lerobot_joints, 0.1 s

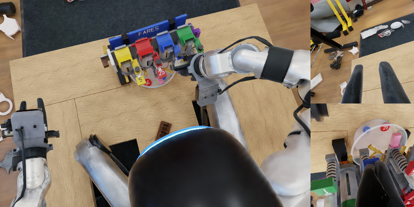R joints -71 -68 62 -7 -44 -26 44, 305 -125 341, 38 20 -90, 5 97 23, 0. L joints 8 87 5 -21 -57 1 16, 329 244 425, 96 -10 -26, -20 -90 -40, 21. Camera 118 34 942, 21 -9 -97, -38 -92 0
{"right_j1.pos": -70.8, "right_j2.pos": -67.6, "right_j3.pos": 62.2, "right_j4.pos": -6.9, "right_j5.pos": -43.8, "right_j6.pos": -26.5, "right_j7.pos": 43.7, "right_grip.pos": 0, "left_j1.pos": 7.5, "left_j2.pos": 87.0, "left_j3.pos": 4.6, "left_j4.pos": -20.9, "left_j5.pos": -56.7, "left_j6.pos": 1.1, "left_j7.pos": 16.2, "left_grip.pos": 24}

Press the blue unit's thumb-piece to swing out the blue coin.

{"right_j1.pos": -69.8, "right_j2.pos": -66.7, "right_j3.pos": 63.3, "right_j4.pos": -6.6, "right_j5.pos": -44.8, "right_j6.pos": -26.5, "right_j7.pos": 43.7, "right_grip.pos": 0, "left_j1.pos": 7.5, "left_j2.pos": 87.0, "left_j3.pos": 4.6, "left_j4.pos": -20.9, "left_j5.pos": -56.7, "left_j6.pos": 1.1, "left_j7.pos": 16.2, "left_grip.pos": 25}
